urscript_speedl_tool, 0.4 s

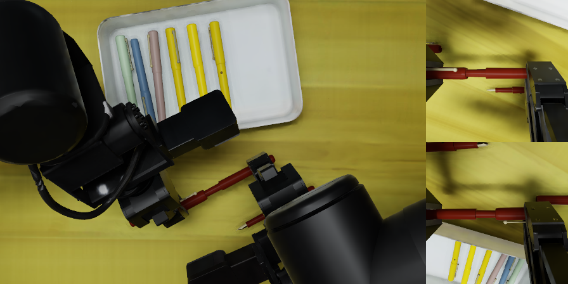R 52 617 -23, -21 88 42, -42 -47 78, 12. L -62 619 -76, 26 88 -39, 41 -47 -78, 13. Camera 698, -2 100 2, 100 2 0

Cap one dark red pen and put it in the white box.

speedl(in_tool([0.000, 0.000, 0.000, 0.00, 0.00, 0.00]), a=5) # right
rq_move(255) # right
speedl(in_tool([0.022, -0.001, 0.001, 0.00, 0.00, 0.00]), a=5) # left
rq_move(255) # left
